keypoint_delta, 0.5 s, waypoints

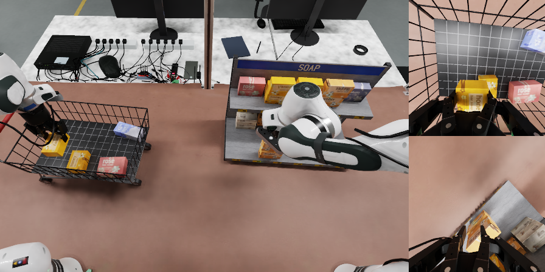R 288 817 469, 0 100 6, -64 -5 76, 35. L -566 765 471, 6 99 -14, 100 -7 -4, 60. Camera 1011, 0 84 54, 100 0 0

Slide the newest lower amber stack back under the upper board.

R509528466523497543488496512 L529460500482497502563499497
